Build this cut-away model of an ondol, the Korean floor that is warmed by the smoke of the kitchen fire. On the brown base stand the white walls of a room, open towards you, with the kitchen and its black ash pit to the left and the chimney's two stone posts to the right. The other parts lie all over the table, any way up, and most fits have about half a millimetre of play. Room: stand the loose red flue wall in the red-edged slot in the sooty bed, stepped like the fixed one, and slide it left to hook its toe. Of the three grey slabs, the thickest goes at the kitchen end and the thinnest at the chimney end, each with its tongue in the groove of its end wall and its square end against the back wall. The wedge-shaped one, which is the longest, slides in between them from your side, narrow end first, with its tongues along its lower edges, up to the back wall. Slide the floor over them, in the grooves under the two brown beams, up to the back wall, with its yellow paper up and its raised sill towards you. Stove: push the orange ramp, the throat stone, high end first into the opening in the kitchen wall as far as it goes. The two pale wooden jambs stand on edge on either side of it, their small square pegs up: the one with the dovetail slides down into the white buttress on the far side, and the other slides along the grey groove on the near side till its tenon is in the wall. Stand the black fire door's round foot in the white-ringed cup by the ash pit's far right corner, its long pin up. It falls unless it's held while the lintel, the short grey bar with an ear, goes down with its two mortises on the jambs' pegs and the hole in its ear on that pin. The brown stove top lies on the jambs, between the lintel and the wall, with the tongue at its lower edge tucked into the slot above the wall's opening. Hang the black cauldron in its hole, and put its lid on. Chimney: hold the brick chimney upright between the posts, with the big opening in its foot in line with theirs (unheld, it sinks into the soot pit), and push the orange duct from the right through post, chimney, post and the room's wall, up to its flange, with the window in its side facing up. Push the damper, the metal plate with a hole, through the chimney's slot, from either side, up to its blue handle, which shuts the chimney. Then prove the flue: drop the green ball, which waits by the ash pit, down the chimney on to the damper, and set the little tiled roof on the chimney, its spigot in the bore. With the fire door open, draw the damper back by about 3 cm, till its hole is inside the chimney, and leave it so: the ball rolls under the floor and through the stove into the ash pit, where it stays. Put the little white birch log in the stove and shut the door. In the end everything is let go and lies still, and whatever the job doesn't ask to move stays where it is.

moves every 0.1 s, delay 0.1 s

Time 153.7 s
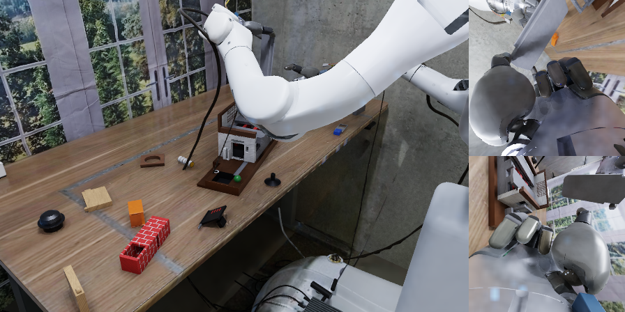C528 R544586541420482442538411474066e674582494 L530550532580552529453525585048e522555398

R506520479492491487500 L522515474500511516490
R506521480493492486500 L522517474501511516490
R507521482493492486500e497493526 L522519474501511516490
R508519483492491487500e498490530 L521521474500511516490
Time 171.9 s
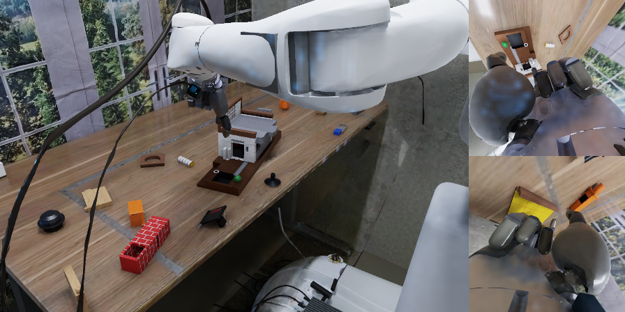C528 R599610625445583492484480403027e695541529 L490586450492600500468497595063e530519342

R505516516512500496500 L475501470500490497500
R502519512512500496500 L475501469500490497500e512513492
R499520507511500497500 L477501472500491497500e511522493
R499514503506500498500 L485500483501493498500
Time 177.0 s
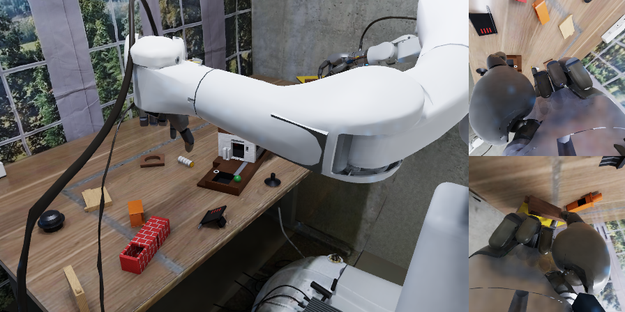C528 R595607622449586497509502400009e696538530 L472586428499600499444501583063e538537339

R493487472500487499494e509500492 L499498502
R491485472500488501494 L498496502
R492486473500489501494 L499498501
R492489469500488500494
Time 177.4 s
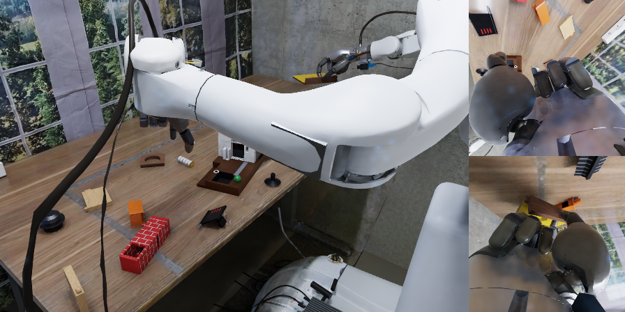C528 R592603611450586488526501404009e699537528 L472585429499600500444500583063e538539340

R491489466500487500494
R491490465500488500494
R491491465500489500494
R490491464500489501494
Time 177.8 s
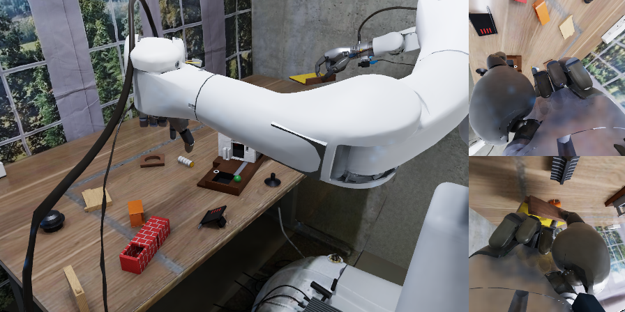C528 R588599597454586480542501409009e701535527 L472585429499600500444500583063e538539340

R494494478500493501494e503503496
R494495478500493500494
R492493472500491500494
R488490464500489501494 Le500505503
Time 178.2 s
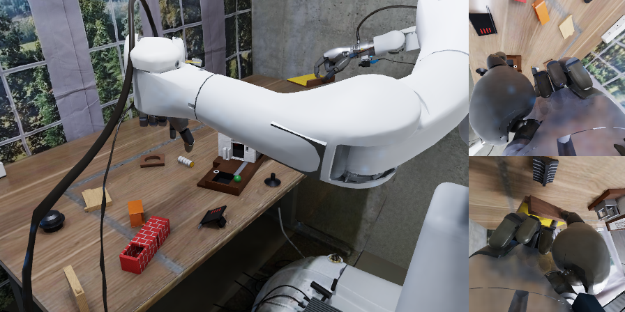C528 R585596587456586474553501415009e702535526 L472585429499600500444500583064e538540340

R493495477500493500494 Le500505503
R493496477500494500494
R492495470500492500494 L499498500
R489493462500490500494
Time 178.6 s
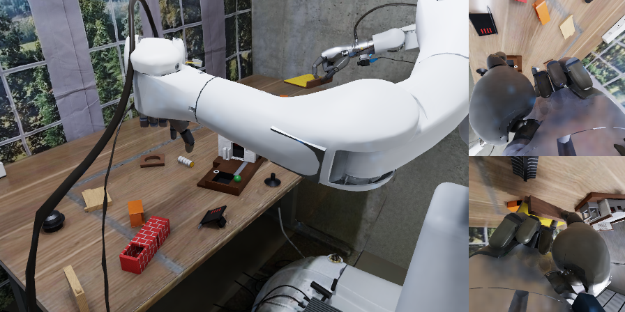C528 R582594576459586469561501421009e703534526 L472585429499600500444500583064e538541341

R493496476500493500494
R493496477500493500494
R492496471500492500494
R489495462500490500494e501503498
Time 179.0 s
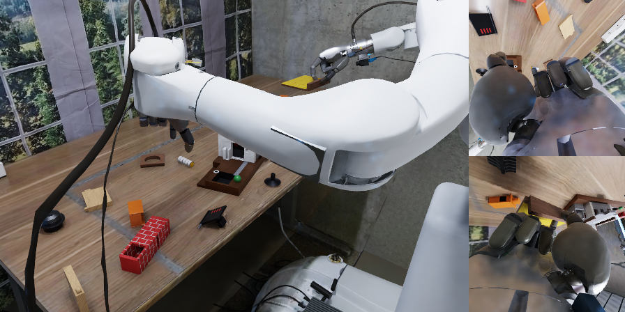C528 R579593565462586465569501428009e703534525 L472585429499600500444500583064e538541341

R493497475500494500494e501504498
R492496476500495501494
R491496471500493501494
R489496463500491501494
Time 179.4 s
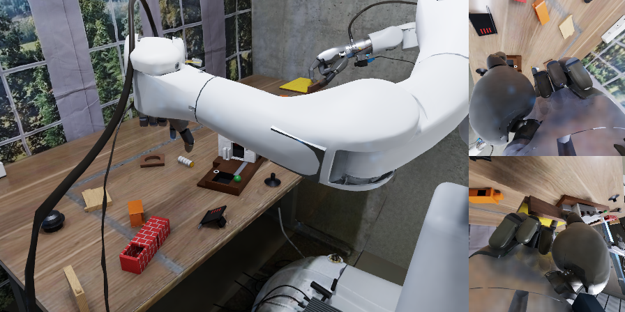C528 R575592554466586462576501435009e703534525 L472585429499600500444500583064e538541341

R493498476500494500494
R493498475500495500494
R491498469500494500494
R489498461500492500494
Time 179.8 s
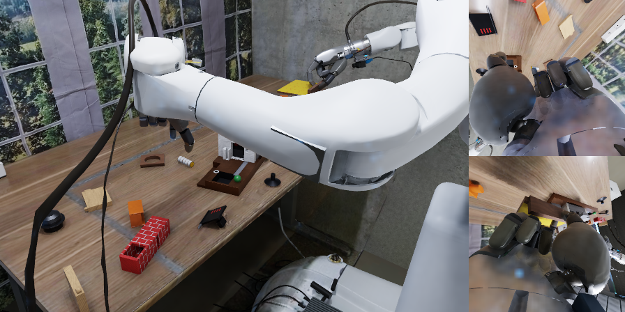C528 R572591543469586459581501441009e702534526 L472585429499600500444500583064e538541341

R493498476500495500494e498506500
R493499476500495500494e498508499
R490498471500495501494
R488497462500494501494
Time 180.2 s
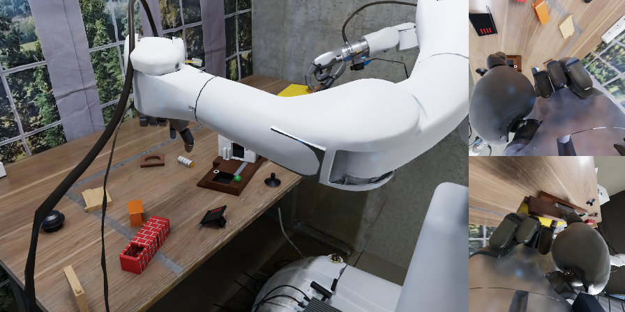C528 R569591532473586457585501448009e701535527 L472585429499600500444500583064e538541341

R492498476500496500494
R493499476 L511501511503501500500
R491500471e501508496 L521503521507502500500
R489500460e500510495 L528505527508503500500
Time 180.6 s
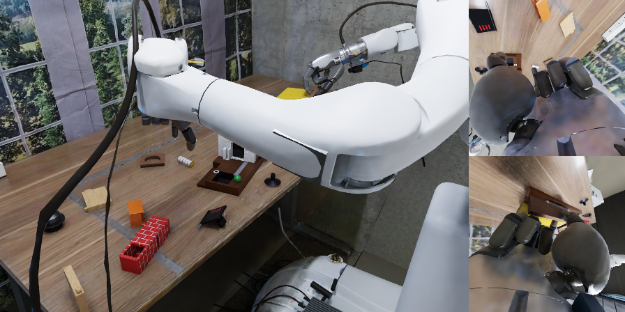C528 R566591522474587457587501450009e701535527 L475585433499600504445496584064e540543341

R492498473 L518504516505501500500
R492498474 L518502517505501500500
R490501471 L521503522507501500500
R489503461 L528504527508503500500
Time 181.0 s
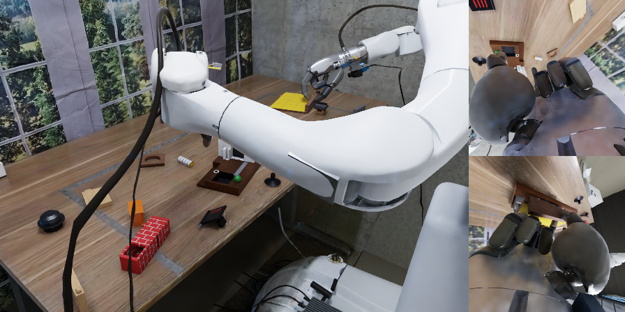C528 R562592511474586457587501450009e700538526 L483586441499599513447488584064e545550341

R493501474e496509500 L518503517505502500500
R493503474e495512499 L518503518505502500500
R489506471 L522504523507501500500
R488506462 L530506527508502500500
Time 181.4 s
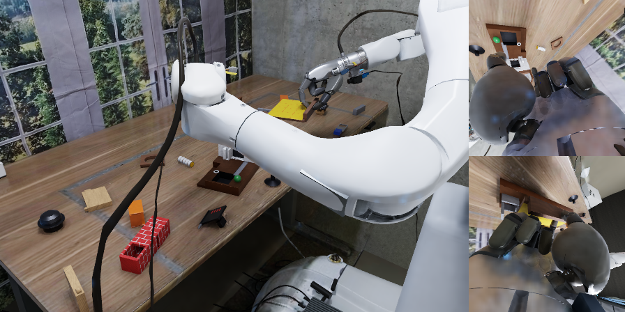C528 R559594500474586457586501450009e698541527 L491587449499598522449481584064e549555342

R493504474 L520505517505502500500
R494508481e493517497 L520504518505502500500
R492516485e492522494 L523503523507502500500
R491520480 L530505528508503499500
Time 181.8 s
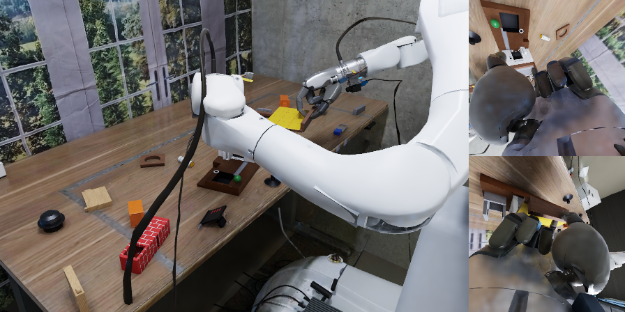C528 R556598492474587457587501451009e694545528 L499588457499595530451473583064e555561344

R493512487 L520504518505502500500
R496503493 L520503518506501500505
R498499500 L523503523507501500505
L530505528508503499500
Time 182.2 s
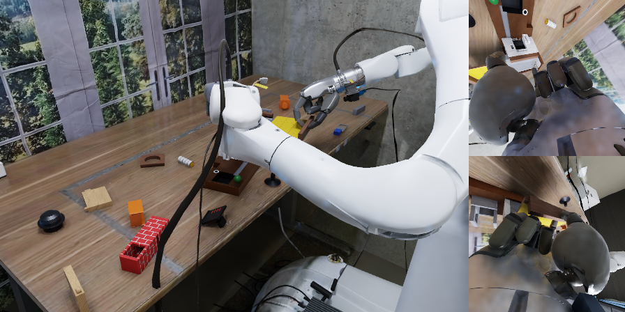C528 R555602488475586456587501451009e692550527 L507590465499592539452466581067e560567346

L521503518505502499500
L521503518505502500500
L523503523507502501500
L528504526508503499500
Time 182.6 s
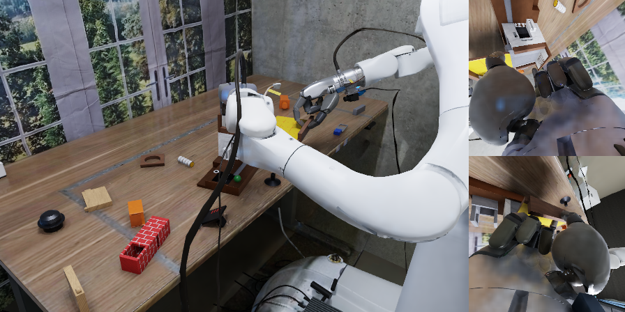C528 R554602488474586456587501451009e692550527 L515591473499588547454458579067e565571349

L521502518506502499500
L517502515505501500500
L516502514504501500500
L516502514504502499500
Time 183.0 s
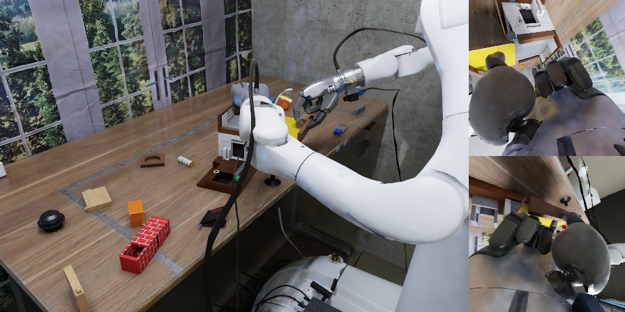C528 R554602488474586456587501451009e692550527 L522592480501585553455453576067e570575353

L513501512503501500500
L510501509502501500500
L509500508
L507500507502501500500
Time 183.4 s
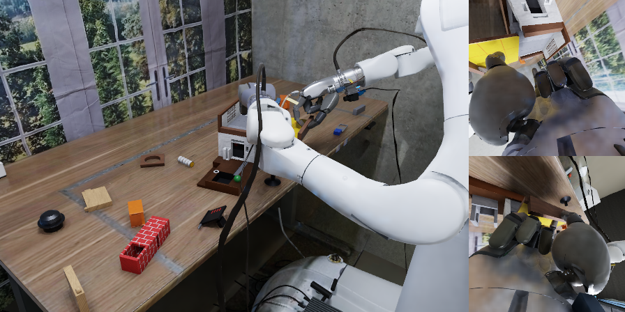C528 R554602488474586456587501451009e692550527 L525593483502583555456451575067e572576355

L507500507
L506500507502500500500
L506500507503500500500
L505500504
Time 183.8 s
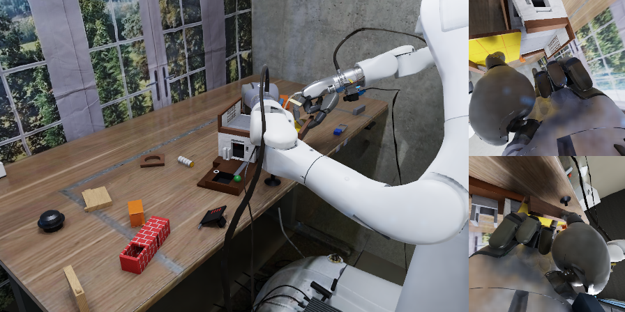C528 R554602488474586456587501451009e692550527 L527592486501581558457448574067e573577356

L503502501
L502502501
L502501501
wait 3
R498501500500501502494
R497503501501503503494
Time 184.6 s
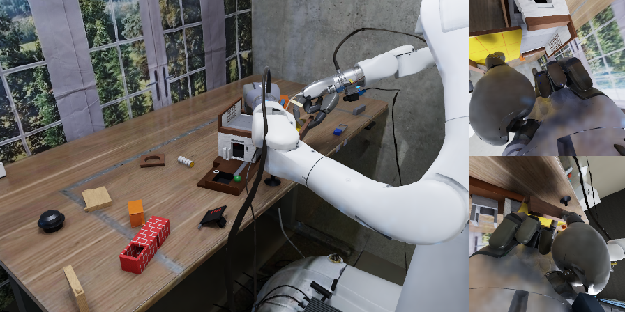C528 R554601489472586457587503450009e692550526 L528593486502581558456448573067e573577356

R499507501
R500509501
R499507501
R499503501
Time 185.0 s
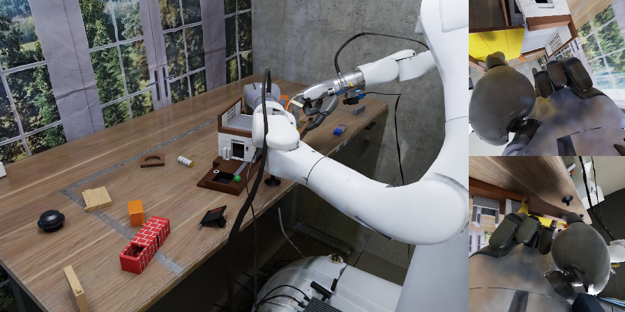C528 R553604489471586458586504448009e692552525 L528593486502581558456448573067e574577356

hold
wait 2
R497500502
R495500503
R495500503
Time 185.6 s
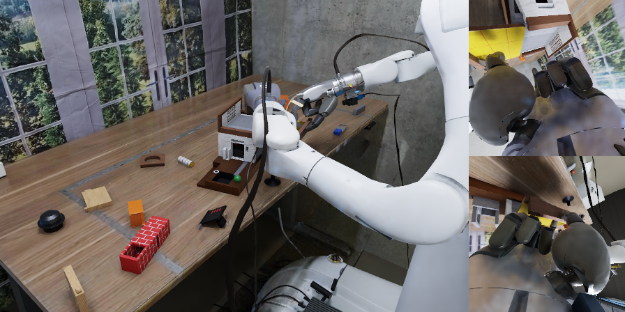C528 R552604489471586458586504448009e692552525 L528593486502581559457448573067e574577356

R495500503
R496500503
R498499501
hold
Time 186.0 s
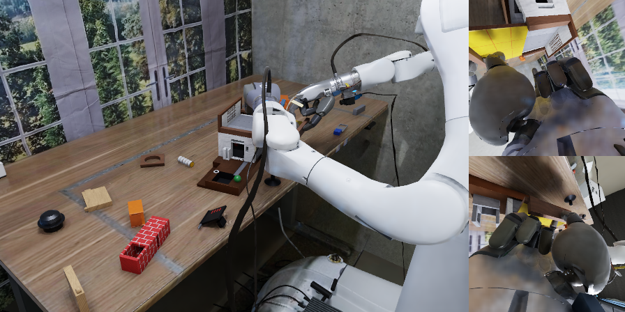C528 R551604490471586458586504448009e691553525 L528593486502581559457448573067e574577356

hold
R498500498
R498500496500499501494
R497500499500498501494
R497499502500497501494
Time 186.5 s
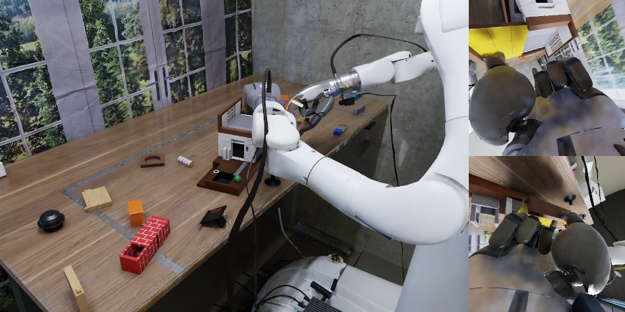C528 R551604490471586458586505449009e690554526 L528593486502581559457448573067e574577356

R497499504500496501494
R498499504500495500494
R498499502
hold
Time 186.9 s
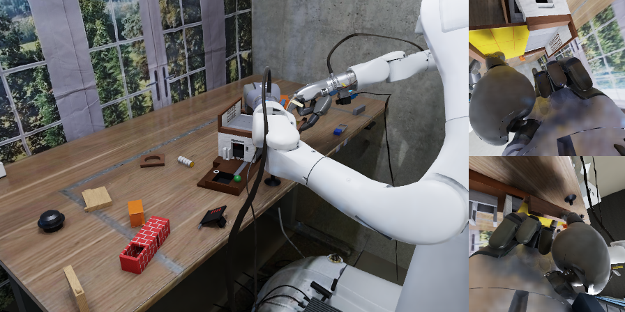C528 R550604492472586456588505453009e689553527 L528593486502581559457448573067e574577356

hold
hold
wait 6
R498499501
R495499502
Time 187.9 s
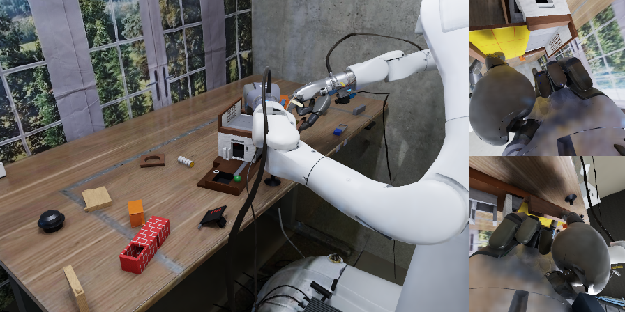C528 R549604492473586456589505454009e688554528 L528593486502581559457448573067e574577356

R492500504500499501494
R492500504
R494499504
R494499504500499500494
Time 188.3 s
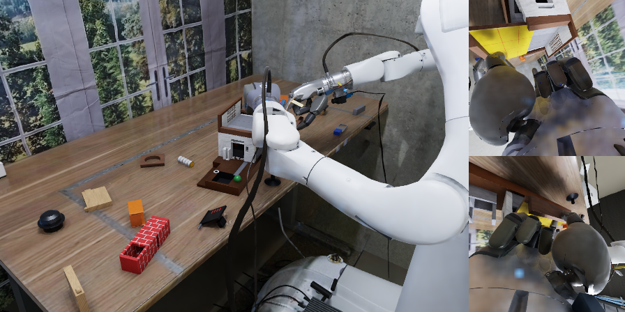C528 R547604493473586456589505455009e686555528 L528593486502581559457448573067e574577356

R493500504
R493500504
R496500502
hold
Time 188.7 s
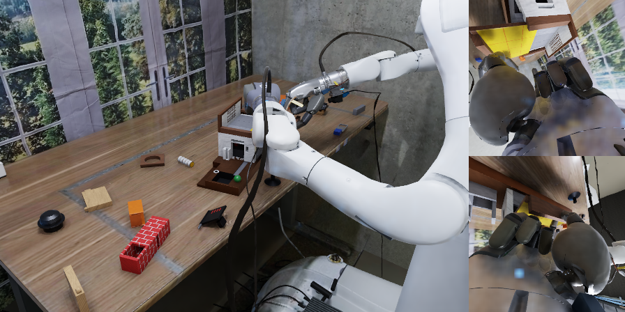C528 R545604494473586456590505456009e684556529 L528593486502581559457448573067e574577356

hold
hold
R496499502
R493499503
R491499504
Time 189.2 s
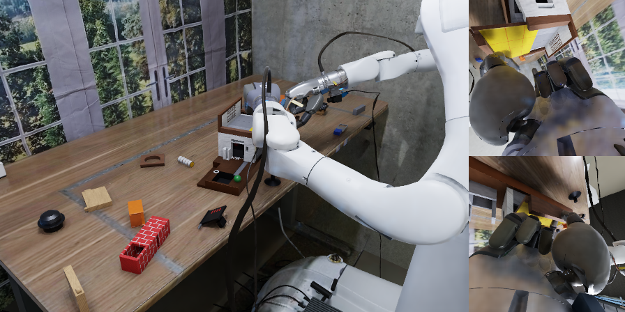C528 R544604494473586456590505456009e683556529 L528593486502581559457448573067e574577356

R491500504
R492500504
R491499504
R492499504
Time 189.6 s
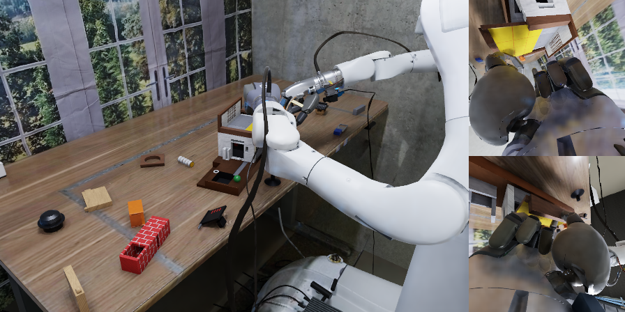C528 R542604495474586455590505457009e681558529 L528593486502581559457448573067e574577356

R500500500500500500494
R500500500
R505500498
R505501498
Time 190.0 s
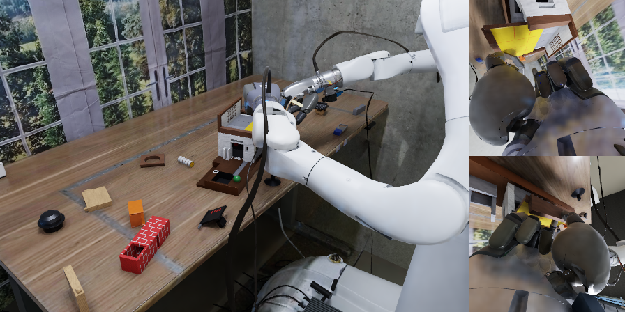C528 R542604495474586455590505456009e681558529 L528593486502581559457448573067e574577356

R503501499
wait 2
R503501501
R504501502
R503501502
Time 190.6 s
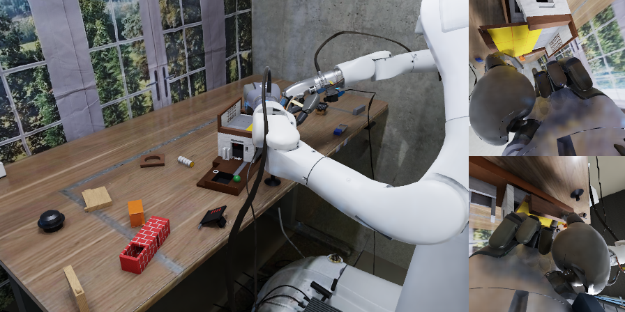C528 R543604494474585455590505457009e682557529 L528593486502581559457448573067e574577356

R501501502
R500501502
R500501502
R500501502
R500501502
R500501502
R500501502
R500501502
R501501502
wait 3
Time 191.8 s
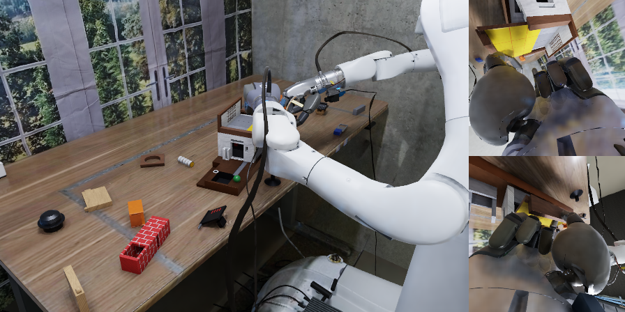C528 R543604495474585455590505457009e682557529 L528593486502581559457448573068e574577356

hold
R500500501500500500514
R500500501500500500512
R500500501500500500507
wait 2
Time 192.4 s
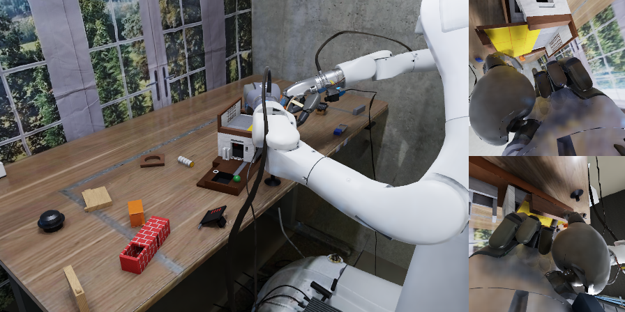C528 R543604495474585455590505457016e682557529 L528593486502581559457448573068e574577356

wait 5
R497500501
R493500502
R491499503
R490499503
R491499504
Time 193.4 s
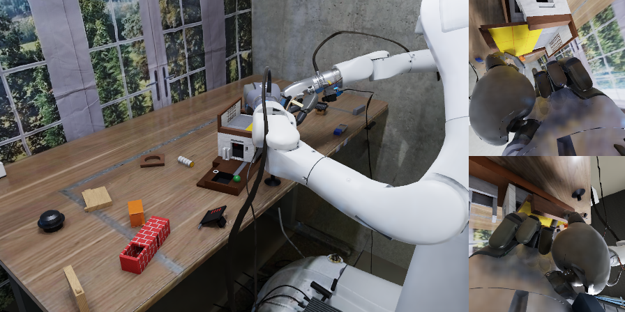C528 R541604496474585455590505457016e680558529 L528593486502581559457448573068e574577356

R491499504
R493499503
R493499502
R493499502
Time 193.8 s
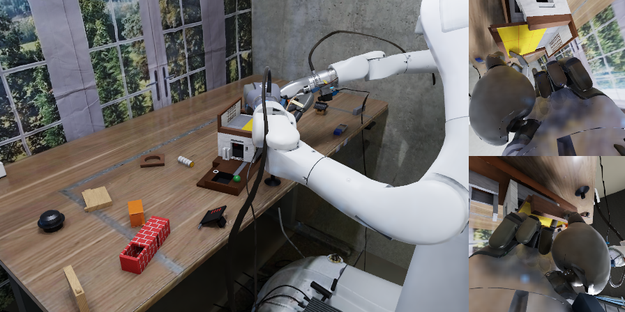C528 R538604497474585455590504457016e678559530 L528593486502581559457448573068e574577356

R494499502
R496499502
R498499500
hold
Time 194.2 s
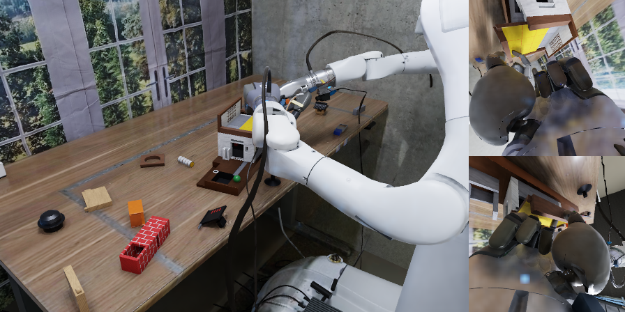C528 R537604498474585455590505457016e676560530 L528593486502581559457448573068e574577356

hold
R495500501
R491499503
R489499505
R489499505
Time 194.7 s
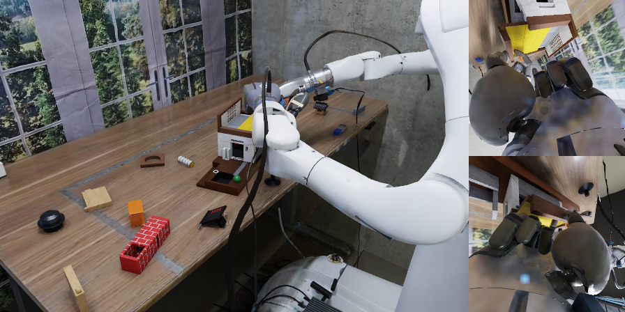C528 R535604499474585455590505457016e674561530 L528593486502581559457448573068e574577356

R490499504
R491499504
R493499503
R493500503
